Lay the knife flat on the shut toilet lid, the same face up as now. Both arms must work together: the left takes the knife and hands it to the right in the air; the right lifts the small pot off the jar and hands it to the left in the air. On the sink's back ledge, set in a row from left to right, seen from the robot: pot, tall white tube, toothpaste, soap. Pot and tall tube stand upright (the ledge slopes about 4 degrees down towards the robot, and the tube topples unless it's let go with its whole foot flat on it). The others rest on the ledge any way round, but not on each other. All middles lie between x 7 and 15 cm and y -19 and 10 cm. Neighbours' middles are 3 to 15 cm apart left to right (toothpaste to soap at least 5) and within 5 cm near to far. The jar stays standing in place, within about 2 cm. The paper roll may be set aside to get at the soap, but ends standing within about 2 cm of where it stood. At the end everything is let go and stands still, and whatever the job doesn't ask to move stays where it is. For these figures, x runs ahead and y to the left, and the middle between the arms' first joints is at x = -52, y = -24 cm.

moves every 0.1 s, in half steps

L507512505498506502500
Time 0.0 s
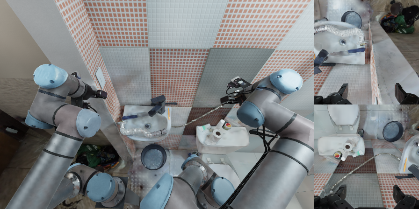C551 R596634359502589546400500506088 L418630368500586551400501500088

L514524510497512507500
L532560526490530514492
L550590539487546520492
L568620551482562527485
L577640558478572531485
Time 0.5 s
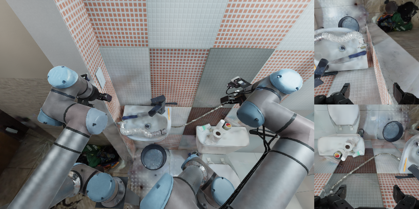C551 R596634359502589546400500506088 L423640372502589546402493517081

L584652563477578534484
L588660564475582536487
L588662566475584536485
L590664566475584536487
L590664566475586536485
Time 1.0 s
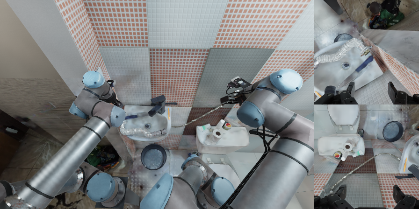C551 R596634359502589546400500506088 L436663382502594533420481557064

L590664566475584536487
L584664567475582536485
L578662565477580536488
L566662563478572531489
L554660563480564529492
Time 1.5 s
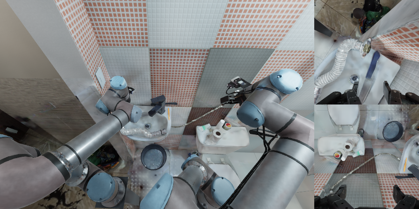C551 R596634359502589546400500506088 L448687392495598521454479586048

L535656560483554525495
L518654558487544520500
L504648556490536516500
L493644551492528511500
L488620542493522509500
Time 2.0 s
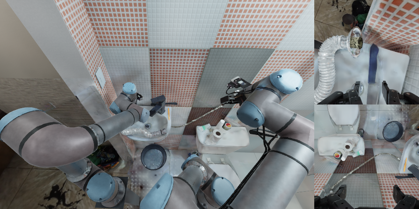C551 R596634359502589546400500506088 L451710400490598516477482596045

L486596532495516507500
L491564522497510505500
L494538513498506502500
L495522507
L497510505
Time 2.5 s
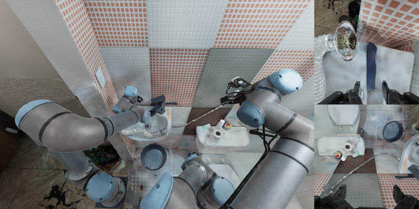C551 R596634359502589546400500506088 L450719404489598515483483597045

L498506502
hold
hold
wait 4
L500506500
L498512502
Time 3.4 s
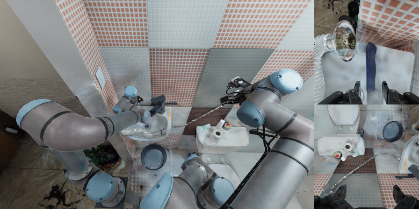C551 R596634359502589546400500506088 L449720404489598515483483597045

L497532507
L497548510
L496562513
L496572515
L496570513
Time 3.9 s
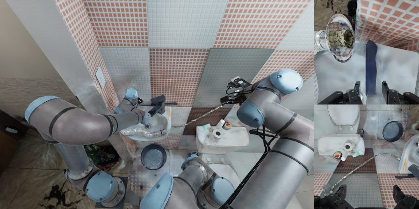C551 R596634359502589546400500506088 L449727405489598515483483597045

L496564513
L495550509
L497538507
L497524505500498500460
L498516502500498500460
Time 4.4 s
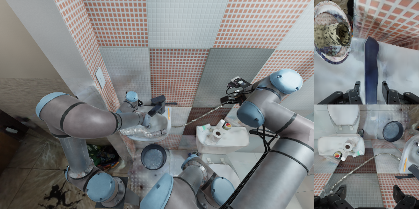C551 R596634359502589546400500506088 L448734407489598515483483597045

L500508500500498500460
L500504500
L500502500500500500466
L500502500500500500474
L500502500500500502474
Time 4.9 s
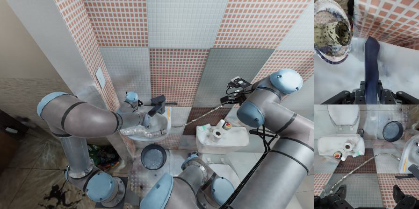C551 R596634359502589546400500506088 L448735407489598515482483597026

L500502500500500502474
L492496501
L486488500
L472470502500496500490
L458452506500492500490
L461422512502478500490
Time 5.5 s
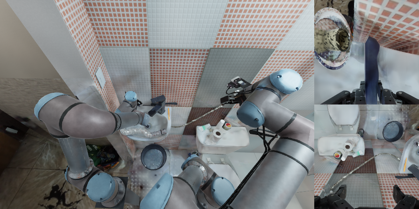C551 R596634359502589546400500506088 L445733407488598515481483597026

L466400515502466500490
L475376512502466500490
L484356504500468500490
L494346489500470500490
L504342473500468498490
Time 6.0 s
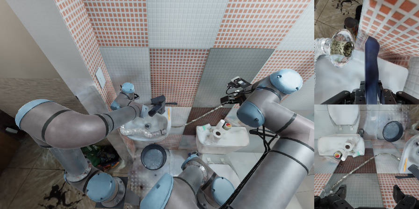C551 R596634359502589546400500506088 L442715408485598513466483592026

L516352443502456498490
L531362419502444498490
R494504501500494500500 L541376393502428500490
R490506501502490502500 L547386376500418500490
R476516501504476501494 L556396371500412500490
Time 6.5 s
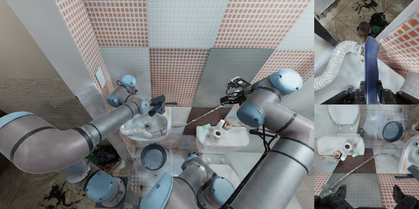C551 R596634359501589546400499504088 L446696395482598508439483577026

R464526501507464503494 L560402370500408500490
R452534501507452503488 L573412378500406500490
R442540502509444505489 L583420389500406500490
R437542501509438505489 L598432407502404500490
R434544502511436506489 L610442421502404500490
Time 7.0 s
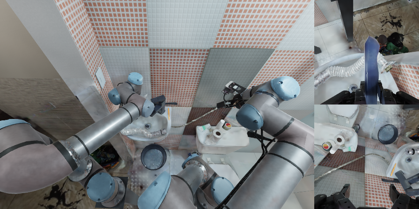C551 R589639359488587548402498480076 L457684378481598498410483540026

R434546502511436506490 L627454441502404500490
R434546502511434506490 L639462456500404500490
R434546502511436505489 L651472468500406500490
R434546502511436505490 L658478475500406500490
R429546500509438505491 L663482480500406500490
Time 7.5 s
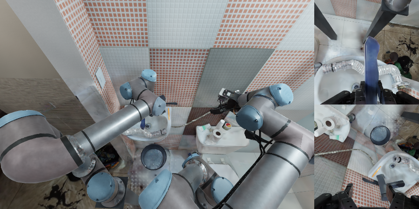C551 R579646360470584545414497448064 L478679372484598490402483491026

R427546500509440505491 L663484482500404500490
R423546499509444505495 L665484484500404500490
R421546497507448505495 L666486486500404500490
R417546496507452505500 L666486486500404500490
R414546494507456505500 L666486486500404500490
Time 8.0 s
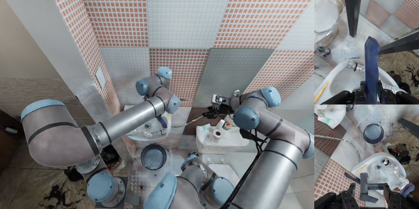C551 R568653359456581538433498426057 L502677369490598484418483445026

R412546493507460505500 L664486488500408500490
R410546493505464503500 L660486487500410498490
R412546493505466503500 L634488491500426498490
R412544493505468503500 L608488490500440498490
R426536494504474501500 L572492494500460498490
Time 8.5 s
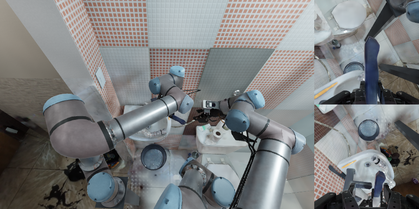C551 R554659358448579531448499415056 L523676368498598481448483416026

R441530494504478501500 L544494496500476500490
R461520496502486502500 L524494497500488500490
R475512498502492502500 L514496498
R486508500 L508496499
R492504499 L506496499
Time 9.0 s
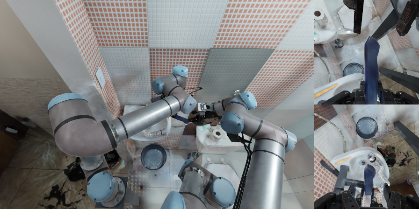C551 R549662358445579528454500411056 L527675368499598481455483412026

R496502501 L504496499
hold
hold
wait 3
R498506502
R494510503
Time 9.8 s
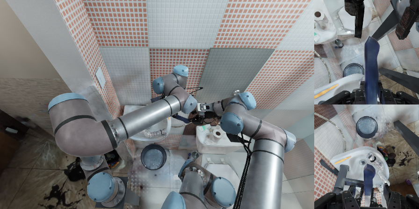C551 R548662358445578529454500411056 L528675368500598481455483412026

R485526510
R478540515
R471552520
R465558523500498500500
R465556521
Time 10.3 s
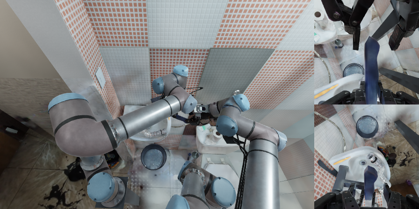C551 R545668360445578529454500411056 L528675368500598481455483412026

R466552519
R474540514
R479530511
R487520506500500500460
R492512503500500500460
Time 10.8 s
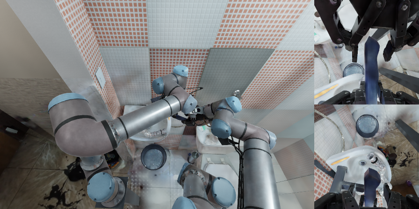C551 R541674362445578528455501411056 L528675368500598481455483412026

R496508503500500500460
R498504500
R500502500500500500460
R500502502500500500471
R502500502500500500471
